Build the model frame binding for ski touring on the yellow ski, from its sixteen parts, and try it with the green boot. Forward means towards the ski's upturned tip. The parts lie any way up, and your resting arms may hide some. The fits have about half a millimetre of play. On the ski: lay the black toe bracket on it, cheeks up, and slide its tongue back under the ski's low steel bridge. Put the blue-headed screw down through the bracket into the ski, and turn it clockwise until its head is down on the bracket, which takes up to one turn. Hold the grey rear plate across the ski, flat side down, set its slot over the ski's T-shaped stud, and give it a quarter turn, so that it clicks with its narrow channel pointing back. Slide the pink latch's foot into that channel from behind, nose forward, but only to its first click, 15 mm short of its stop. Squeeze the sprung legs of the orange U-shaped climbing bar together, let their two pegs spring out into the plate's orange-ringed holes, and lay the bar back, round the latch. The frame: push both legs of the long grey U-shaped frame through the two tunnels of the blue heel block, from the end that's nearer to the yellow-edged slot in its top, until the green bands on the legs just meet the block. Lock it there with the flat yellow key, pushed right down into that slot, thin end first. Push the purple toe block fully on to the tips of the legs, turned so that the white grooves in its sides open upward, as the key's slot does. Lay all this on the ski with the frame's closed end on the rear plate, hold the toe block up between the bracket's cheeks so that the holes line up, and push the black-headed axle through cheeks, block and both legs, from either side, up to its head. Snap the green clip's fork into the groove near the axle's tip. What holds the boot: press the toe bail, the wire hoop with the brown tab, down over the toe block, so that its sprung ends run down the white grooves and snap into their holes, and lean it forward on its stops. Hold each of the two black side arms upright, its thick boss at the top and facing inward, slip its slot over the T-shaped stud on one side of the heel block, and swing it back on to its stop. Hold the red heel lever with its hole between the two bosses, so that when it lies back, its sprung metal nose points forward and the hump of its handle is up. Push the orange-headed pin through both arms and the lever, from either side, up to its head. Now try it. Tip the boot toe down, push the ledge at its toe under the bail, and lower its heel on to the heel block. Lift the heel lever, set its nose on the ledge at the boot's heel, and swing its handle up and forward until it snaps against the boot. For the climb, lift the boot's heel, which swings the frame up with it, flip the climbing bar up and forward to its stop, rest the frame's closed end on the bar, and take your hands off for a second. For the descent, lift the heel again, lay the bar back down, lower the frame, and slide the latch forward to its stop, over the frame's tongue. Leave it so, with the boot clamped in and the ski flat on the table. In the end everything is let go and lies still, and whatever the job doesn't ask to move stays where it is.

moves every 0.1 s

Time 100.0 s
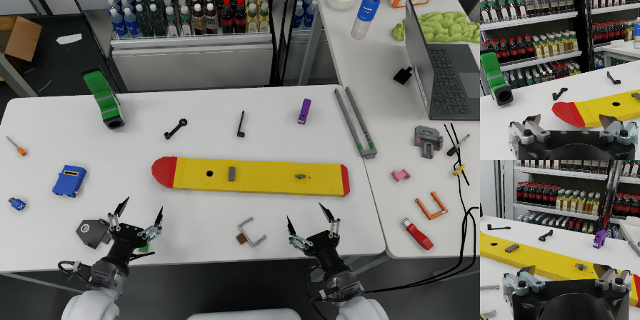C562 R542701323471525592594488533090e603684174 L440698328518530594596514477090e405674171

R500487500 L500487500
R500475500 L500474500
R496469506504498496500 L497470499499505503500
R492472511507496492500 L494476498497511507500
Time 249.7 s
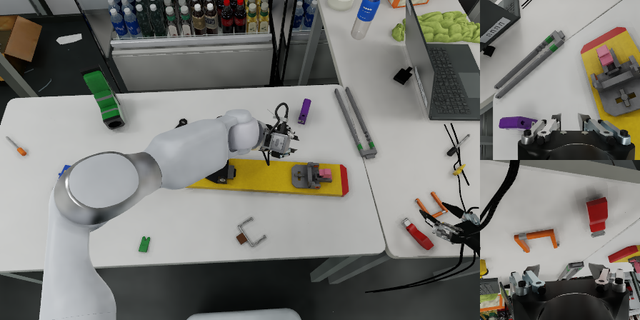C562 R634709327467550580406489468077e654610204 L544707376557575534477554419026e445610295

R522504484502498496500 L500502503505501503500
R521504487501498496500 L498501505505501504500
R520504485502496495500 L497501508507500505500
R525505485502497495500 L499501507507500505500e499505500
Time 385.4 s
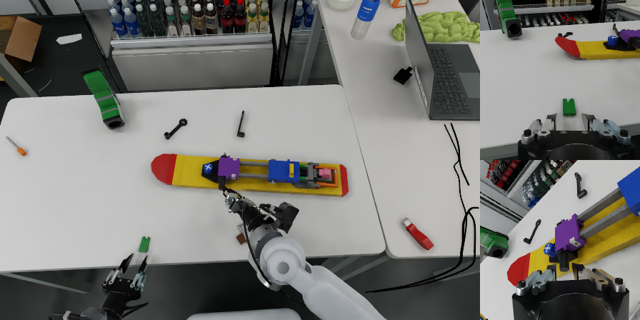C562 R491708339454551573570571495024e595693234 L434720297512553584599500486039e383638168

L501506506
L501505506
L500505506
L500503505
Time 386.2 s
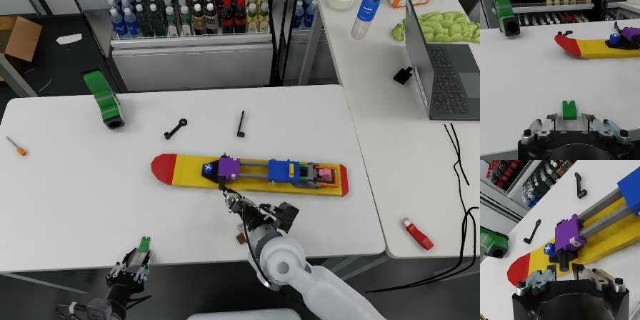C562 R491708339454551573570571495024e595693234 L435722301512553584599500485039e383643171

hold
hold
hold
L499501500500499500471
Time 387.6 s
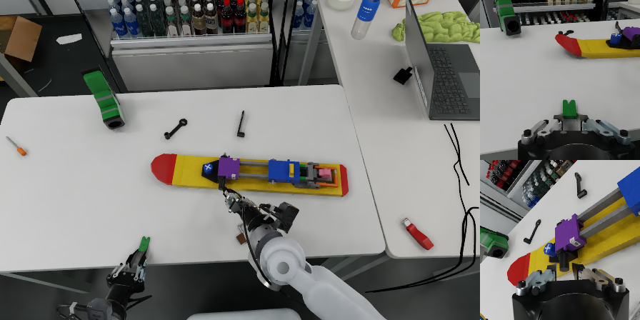C562 R491708338454552572571570495024e596693235 L434722300511554584599500486021e383642171

R507479494501496497500 L500474500
R507476507504491494500 L505468505503505504490
R506483517504487491500 L508472509505509508490
R509487526504486490500 L510482513506512511490
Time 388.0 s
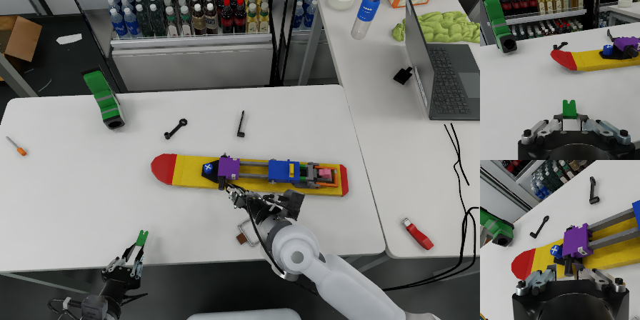C562 R493701340448554566577563509024e602688241 L436712303514551585597509478021e380636173

R508491528504486489500 L512488515506513512490
R510494529505487489500 L511493517505513512490
R509495528505486489500 L511494517505513512490
R509498527504486489500e519465537 L511494517506513512490
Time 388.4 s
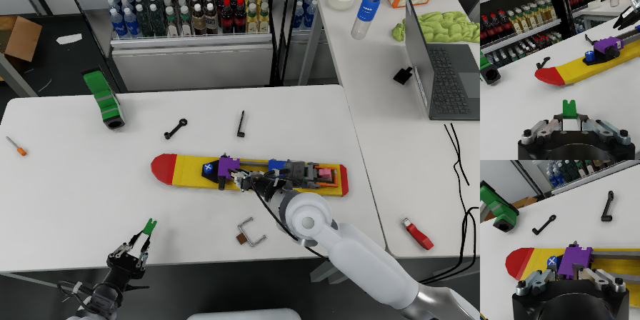C562 R495699350443558558581550531024e607679253 L440708310522548585588529462021e375633184

R509497528504487489500e519460539 L511495517506513511490
R511499528504486488500 L511495518506513511490
R509499528504486488500 L511495518506513512490
R511500529504487488500 L511495517505513512490
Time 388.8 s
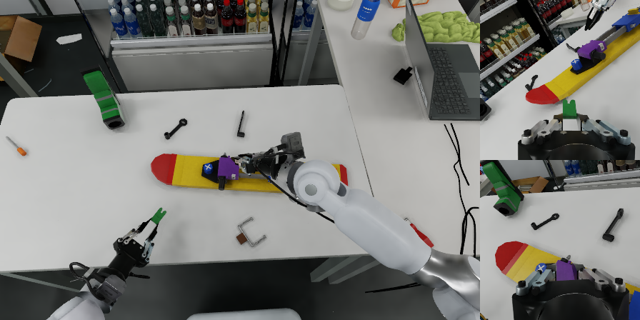C562 R497699360441564549579535551024e612664267 L445706317530546584572546449021e372631194

R510500528504486489500e512438539 L511495517505513512490
R513501530504486488500e507435538 L510494519506513512490
R515501531505487487500 L510494519506512511490
R513502530505487487500 L510495519506512511490
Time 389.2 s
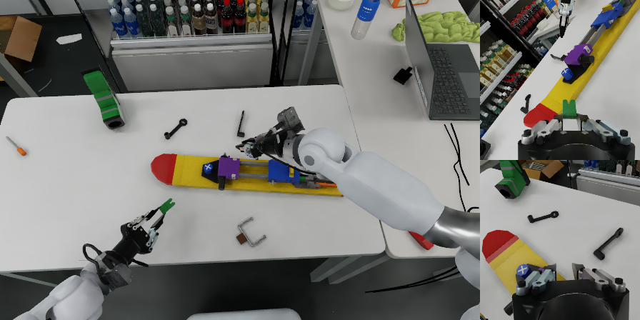C562 R501699370441570540570519569024e612642281 L450704324538546580551562440021e372636198

R510502527504486488500e484455527 L511495519506512511490
R511503529504486488500e479457525 L510494519507512512490
R513503530505487488500 L510494519507512512490
R512506529505487488500 L511494519506512511490
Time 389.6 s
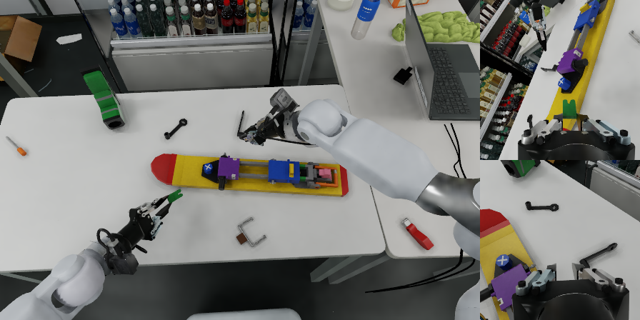C562 R503701379445577532554504584024e603627290 L454702332544547576527574439021e374644202

R510507528504487488500 L511494519506513511490
R510510527504487488500e461475518 L511493519506513511490
R510511526504487488500e459481516 L511494520506512511490
R513515524505487487500 L512494520506512511490
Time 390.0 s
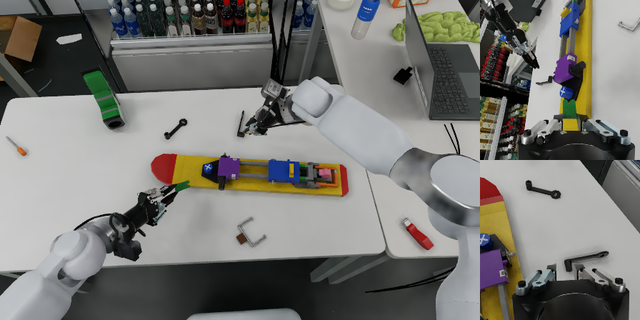C562 R505706388452584525534492594024e588620297 L459701339550550571501582442021e377651210

R511515523505487489500 L511494519506513511490
R509513519503490491500 L511494519506513511490
R508511516502493493500 L511495519506512511490
R506506510502497496500 L512494519506512511490
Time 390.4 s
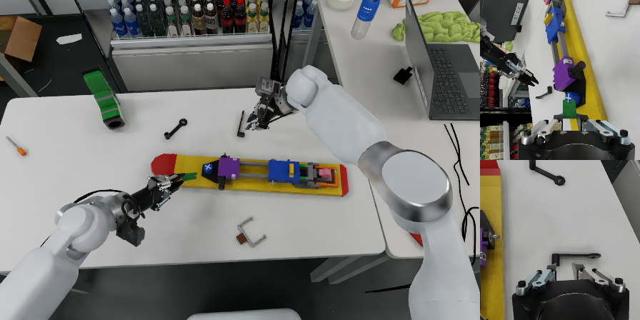C562 R507711394458588522519485597024e574622299 L464699346554553565476584451021e381656220

R505502505 L512494519506513512490
R502500501 L512494519506513512490
L511495519506513511490
L512495519506513511490
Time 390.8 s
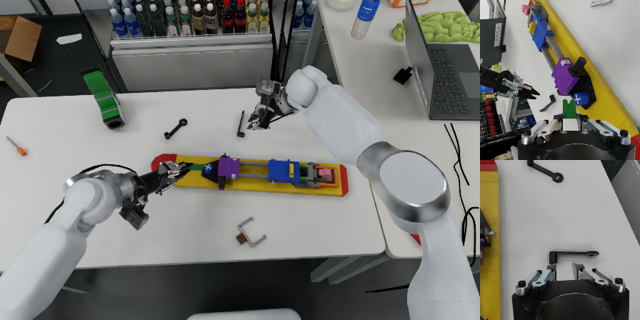C562 R508711394459588522519484597024e573622299 L468697354557558558453581465021e385659232

L511496519506512512490
L512495518506512511490
L512495518505513511490
L512496518505513512490
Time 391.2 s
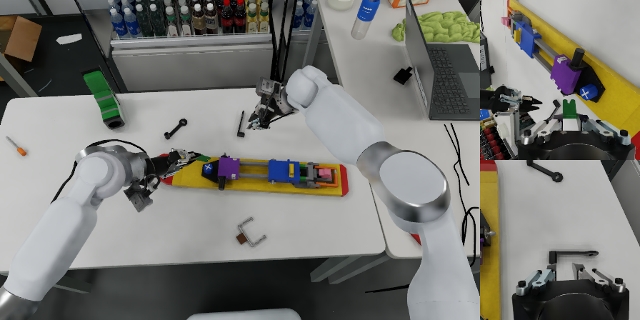C562 R508711394459588523519484597024e573622299 L473696361556564552434573482021e390659244

L512495519506512512490
L513497518506513512490e509482531
L512498516505512511490e506477529
Re500506499 L506499510503507507490
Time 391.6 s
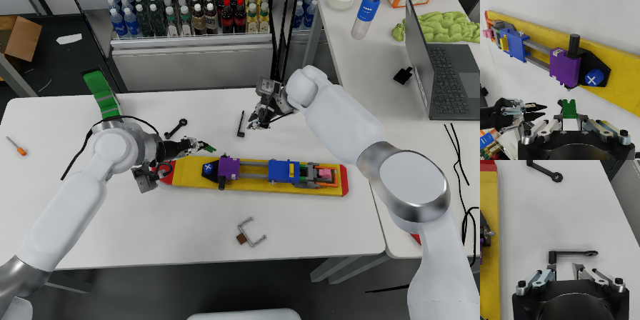C562 R508711395459588523519483597024e573622299 L478694368554569548422562499021e394654255

Re500506499 L507504505502505504490
R498501499 L507508503501504503490e500488509
R501502499 L509507502501503503490e498484510
L505506502501503503490
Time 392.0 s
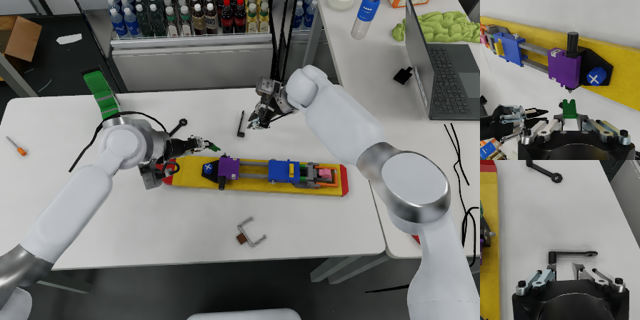C562 R508711395459588523519484597024e574623299 L481697369553570547419558504021e395650259

L504505501501502502490
L504505500
L505505499e497487505
L506506498e496484505
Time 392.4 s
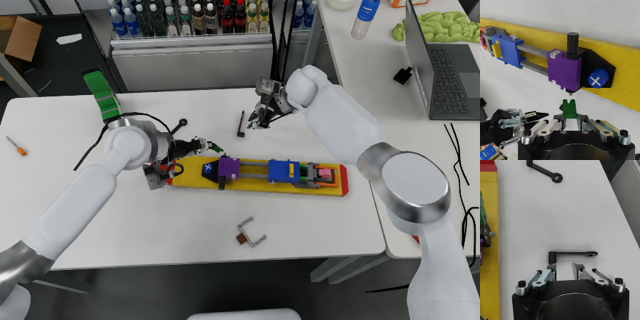C562 R508711395459588523519484597024e574623299 L482699369553570547419558505021e395648261

L502505498
L501503499
hold
hold
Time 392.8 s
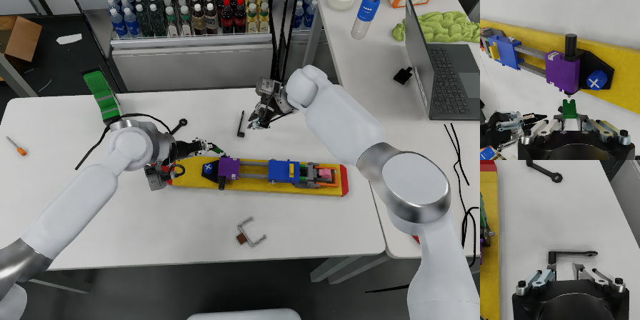C562 R508711395459588523519484597024e574623299 L482700369553571547418557506021e394646261

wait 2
L502503500499501500490
L504506500498502501490
L504507500
L503506500e499489505
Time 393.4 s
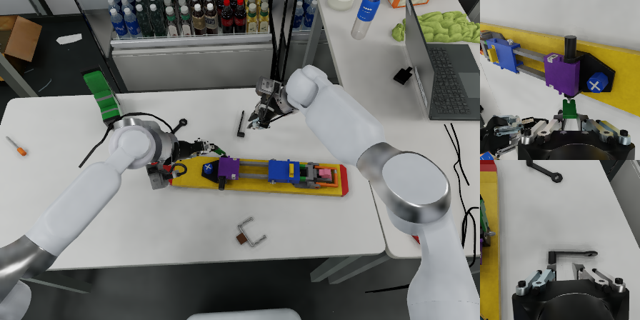C562 R508711395459588523519484597024e574623299 L484701369553572545418557506021e395647263

L502505499e497486505
L500505499
L501504499
L502504500
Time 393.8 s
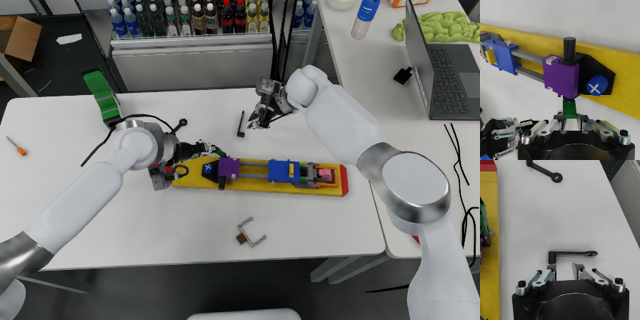C562 R508711395459588523519484597024e574623299 L484703369553572545418557506021e395643264

L503504500e500491504
L503504499e500491504
hold
hold
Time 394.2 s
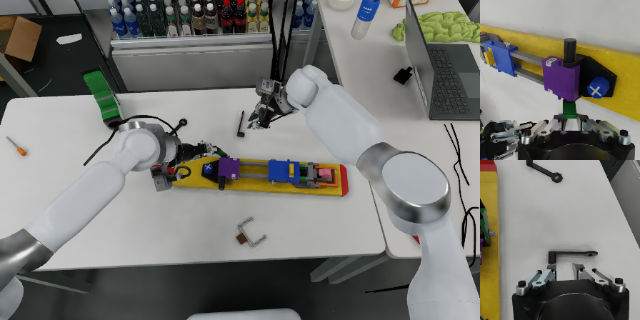C562 R508711395459588523519484597024e574623299 L485704369553572545418557506021e395641265

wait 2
L501502500
L502504500
L503505499
L504506499
L503505499e501494504
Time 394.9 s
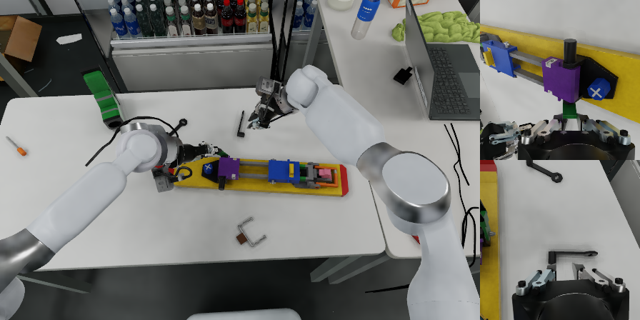C562 R508711395459588523519484597024e574623299 L486705369553572545418557506021e395641265

L502503499e500493503
L501502499
hold
L501502499
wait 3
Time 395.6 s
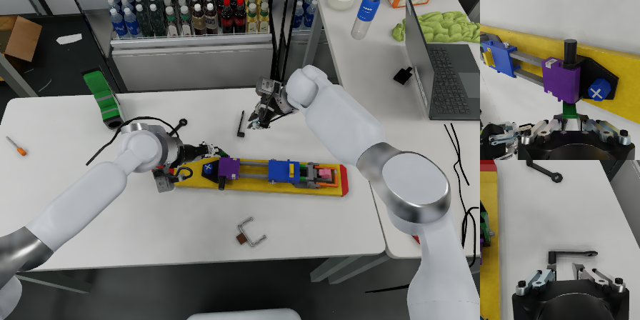C562 R508711395459588523519484597024e574623299 L486705369553572545418557506021e395640265

R500500500500500500540 L501501499499500500514
R500500500500500500540 L500500500499500500508
R500500500500500500540
R500500500500500500534 L498498501
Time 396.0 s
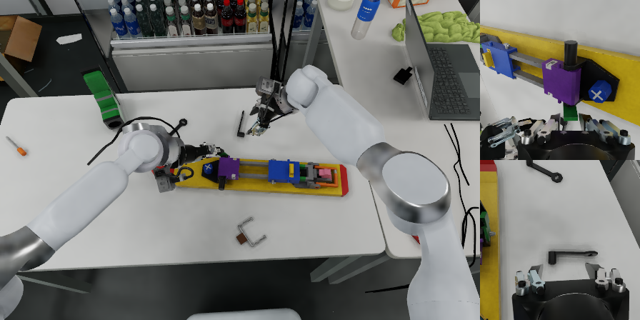C562 R508711395459588523519484597072e574623299 L487706369553572544418557506029e395639266

R500500500500500500522 L494492497
R500500500500500500510 L490487494
L487481492e485483491
L487478492502500500500e485481490
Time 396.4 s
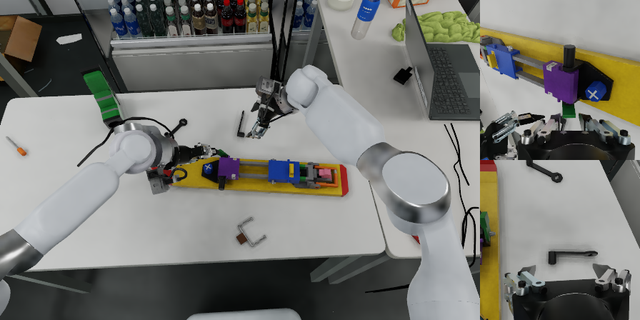C562 R508711395459588523519484597088e575623299 L483702366553572544418557505029e391636263

R501493488499496502500 L489475492502500500500
R503486476498492503500 L492474490500499498500
R503481470497490504500 L495472486500498496500
R500482467497489504500 L496473482500496495500
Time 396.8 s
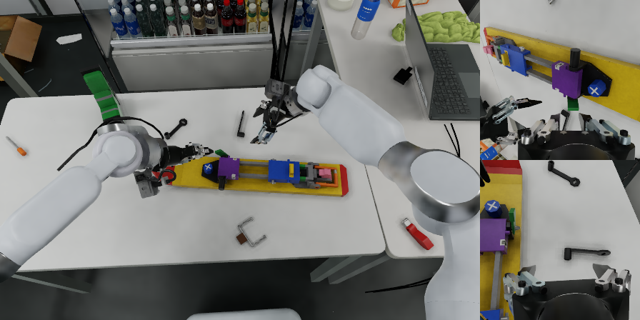C562 R510707385453587515509488599088e584620298 L480693361554571546420560503029e386632257

R500485465498489504500e531495492 L498474480500495495500
R500489478499492503500e521499494 L500482486501497497500
R497492476498492504500 L500483485500497496500
R499496467498491503500 L499479480499496494500
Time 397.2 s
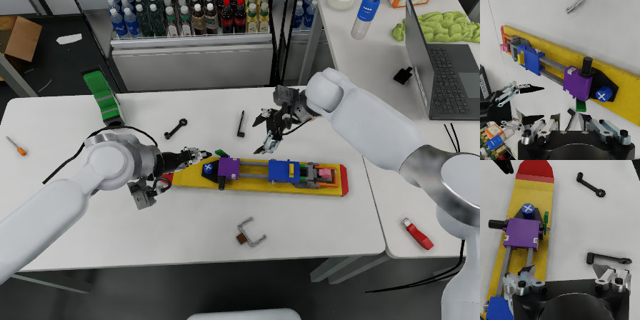C562 R511703374448585506497492600088e593618295 L480686354556567549424565497029e381630250

R504495464498490504500 L497476477500495494500
R502494474498492503500 L499482483500497496500
R501497474498492502500 L500483481500497496500
R501497468498490503500 L499479479500495495500
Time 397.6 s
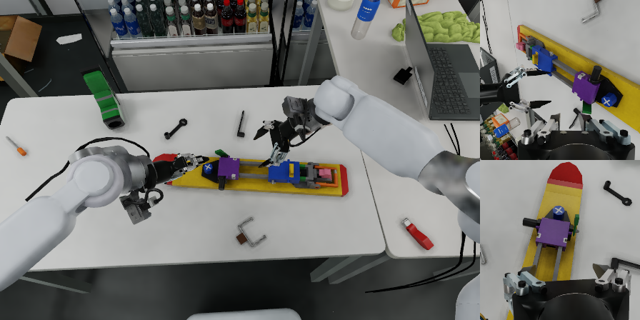C562 R513702361444583496485495599088e601618293 L479678346557564552429570492029e377628242

R504498464498490504500e521506490 L499477475500495495500
R503499475499493503500e515506492 L500483482500497496500
R500499473498493504500 L500484482500497496500
R501500466497490504500 L499480479499496495500
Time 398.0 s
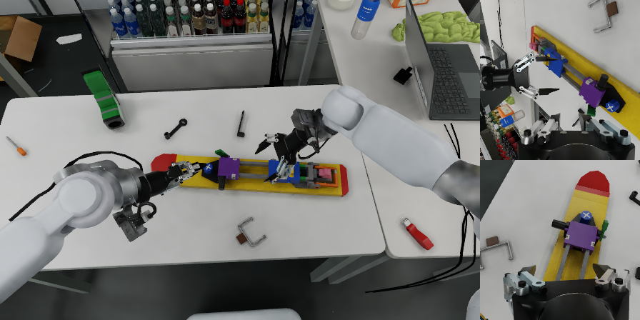C562 R515702350441580487474496596088e608619290 L479672338558560555435575487029e374626234

R504501462497490504500 L499476475499496494500
R502501474498493502500 L499482483500497496500
R503503473498492502500 L499483484501497496500
R503504467497490504500 L499479481500495495500
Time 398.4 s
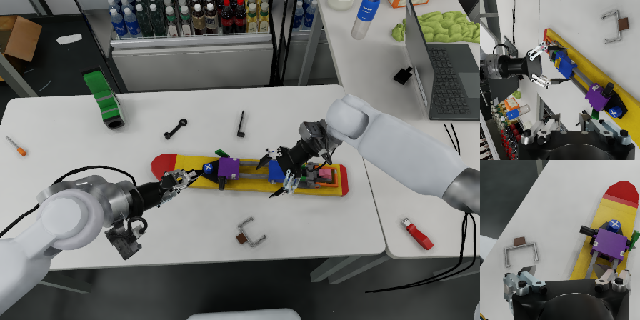C562 R517702338440577477462498592088e612620287 L478665331558557558441579482029e371623225

R506506462497490504500 L499478478500495495500
R503505473498493503500 L501483484501498497500
R501508474498493503500 L500486487501498497500
R500512473497492503500 L499486489500497497500
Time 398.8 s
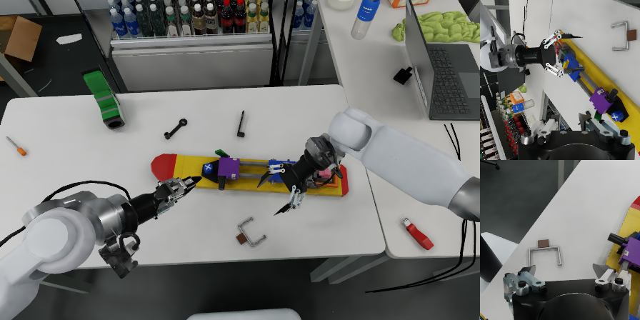C562 R519705326440573468452499588088e615622285 L478659324558554561446582479029e370621218

R502514473497492502500 L499488489500498498500
R501511479498494502500 L500489492501499498500
R500506486499496502500 L499492495
R497507491 L499495498
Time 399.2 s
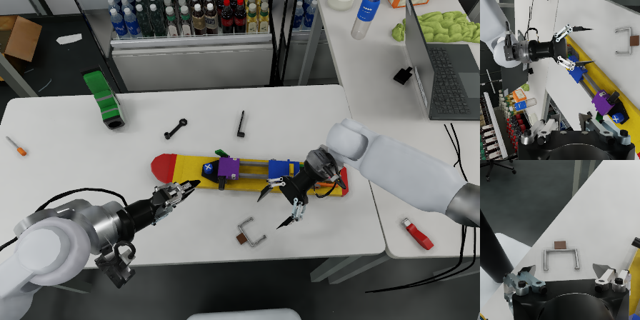C562 R519709319440571462446500584088e616625284 L478657321558553562448583478029e369619214

R494507494 L500496500
R493508494 L500496500
R493507495 L500497500
R494506495
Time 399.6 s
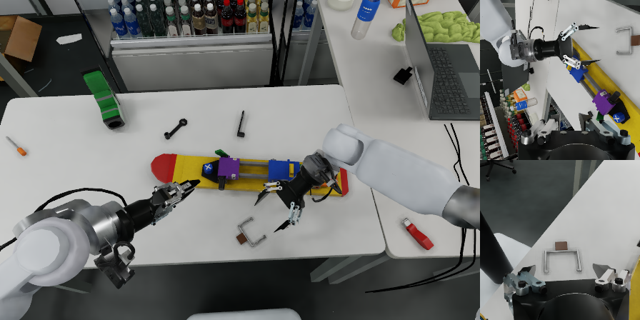C562 R517711317440571462445500584088e615626285 L478656321559552562449583479029e369619214

R494505496
R494505496
R494505496500499500500e494498504
R496504497e495497504
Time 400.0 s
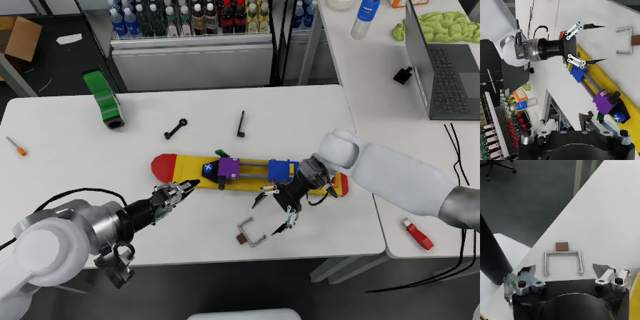C562 R516714316441571461445500584088e614626285 L478656321558552562449583479029e369619214

R498500499
R499498501
hold
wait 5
R496505497
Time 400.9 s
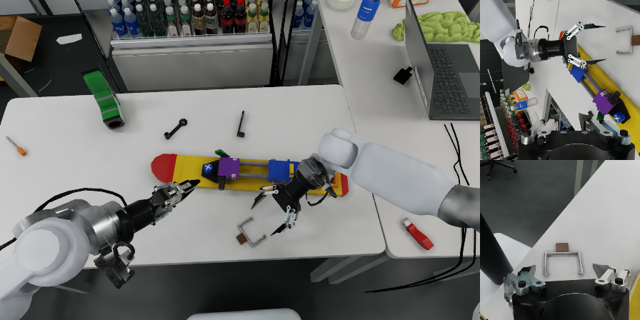C562 R515714316441571461445499583088e613626286 L478656321559552562449583479029e369619214

R492509494
R489514489
R490515489
R491513490499501499500
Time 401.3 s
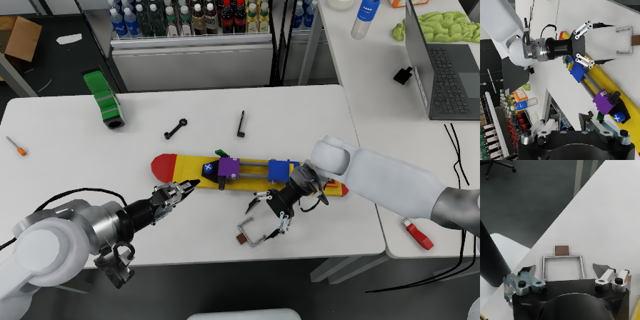C562 R511718314440571462445499584088e612628286 L478656321559552562449583479029e369619214

R495509493
R496507493
R496507495
R495507495
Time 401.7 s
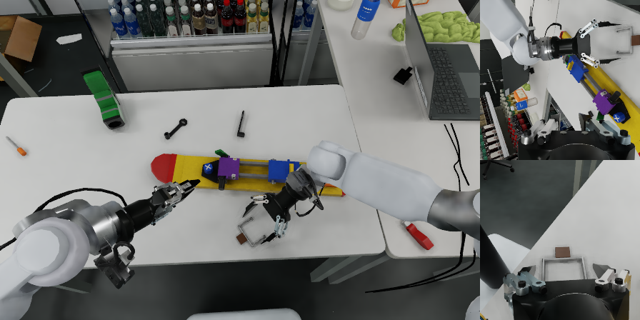C562 R509720312440571462446500584088e611629286 L478656321559552562449583479029e369619214

R495507495
R497506496
R498506496
R497506496
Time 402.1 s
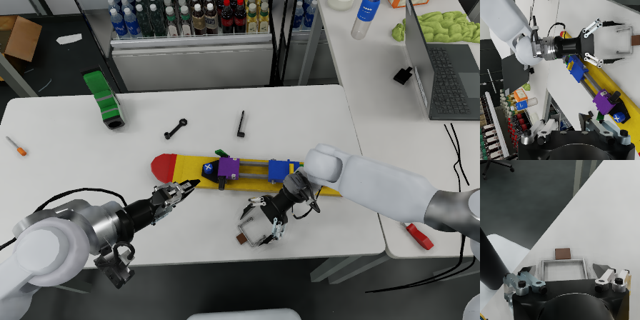C562 R508722311440571462446500584088e610630287 L478656321559552562449583479029e369619214

R498505497
R500503498
R501502498
R501502499
R501502499
R501502499
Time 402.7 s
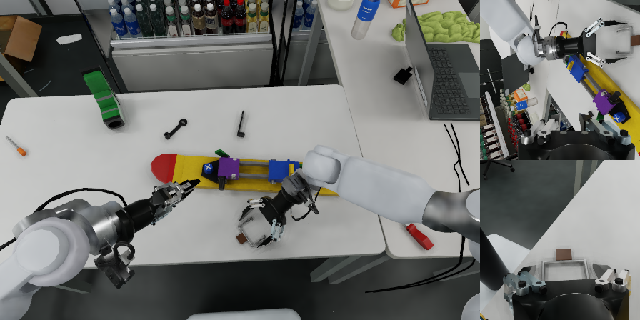C562 R507723310441571462446500584088e610630287 L478656321559552562449583479029e369619214

hold
hold
R500500500500500500470
R500500500500500500470
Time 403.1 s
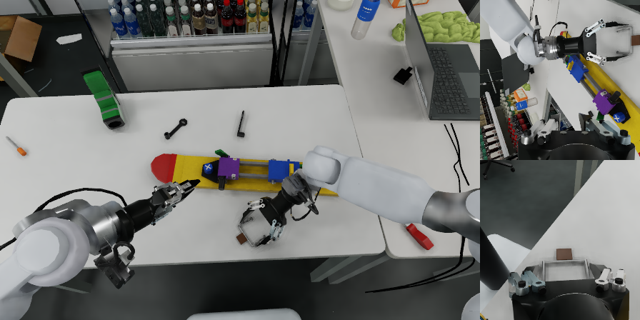C562 R507723310441571462446500584075e610630287 L478656321559552562449583479029e369619214

R500500500500500500480
R500500500500500500488
R500500500500500500488
R500500500500500500488
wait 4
R500488500 L508507509499499500491
R500476500 L516514517499499500491
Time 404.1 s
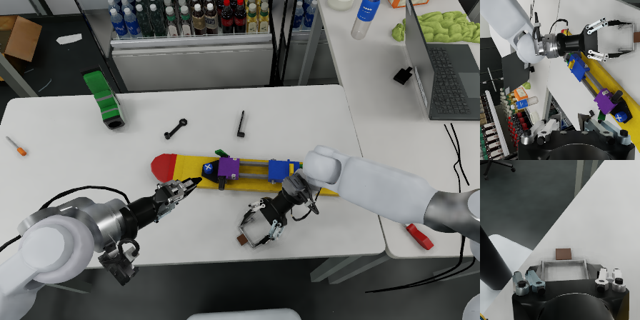C562 R508721310441571461446501584071e611629286 L480657324558552563449583479024e370621217

R497465505498502504490 L519518518499500500494
R494461509497503507490 L516518517
R497471509498503506490 L512515513
R495471513497505507490 L505509506
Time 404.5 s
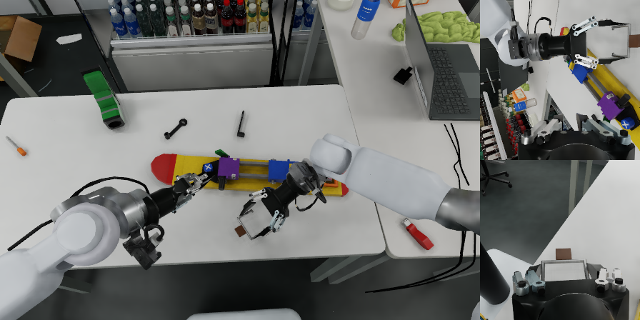C562 R506708312434564461450501586071e614627285 L486662330558552562449583478021e372624228

R492468516494506509490 L500504502
R493473517495506508490e502509497 L499502501
R494475518496506508490e502510497 L499502501
R492471518494507510490 L499502501
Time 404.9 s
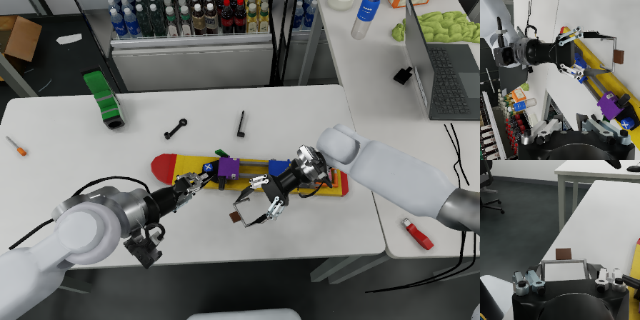C562 R503698317425554461456503590071e614629284 L486662330558552562449583478021e372624229

R494474518495506509490 L499502501
R494475518495506509490 L500502500
R492471519494506510490
R493475517496505508490
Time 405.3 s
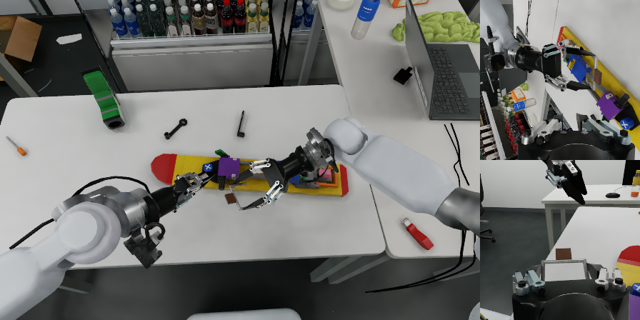C562 R500687324415540464464506593071e614631284 L486663330558552562449583478021e372625229

R493478515496505507490
R494479513496505507490
R495482512497504506490
R495485510497503505490
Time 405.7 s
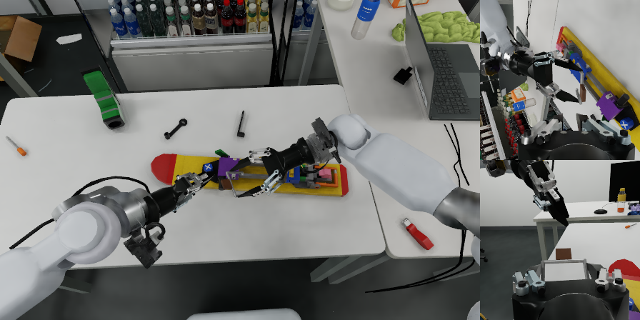C562 R497678330410529469470508595071e614633284 L486663330558552562449583478021e372625229

R496489507498502503490
R497491505498502503490
R497491505498502503490
R498493505
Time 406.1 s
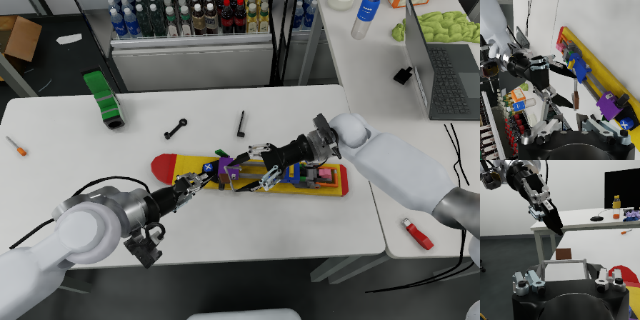C562 R496675331408525470471510595071e613633284 L486663330558552562449583478021e372625229

R498492505499501502490
R497491505499502503490
R497492505499502503490
R498494503
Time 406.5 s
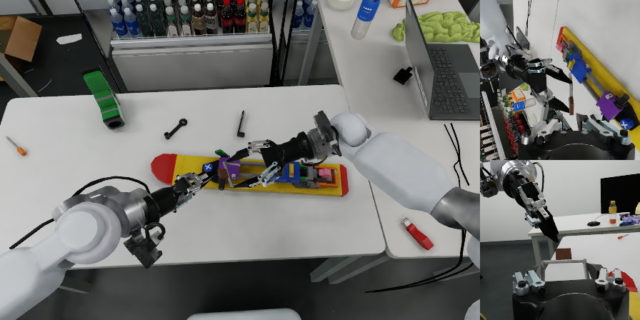C562 R495673333407522471473511596071e613634284 L486663330558552562449583478021e372625229

R499496502
R499497502
R499497501
R499497501
R500497501
R500497501
R499498501
